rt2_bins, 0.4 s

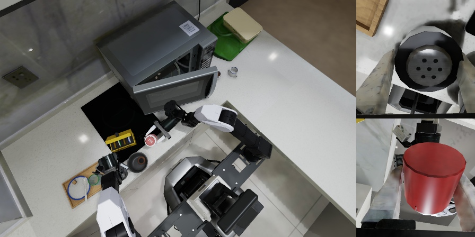R 390 40 113, 0 98 -18, -97 -5 -25, 56. L 384 268 20, 24 9 -97, 36 -93 0, 66. Camera 164 69 926, 26 -23 -94, -66 -75 0

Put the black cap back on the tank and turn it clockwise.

0 128 128 128 128 128 128 214 127 128 145 128 128 126 192
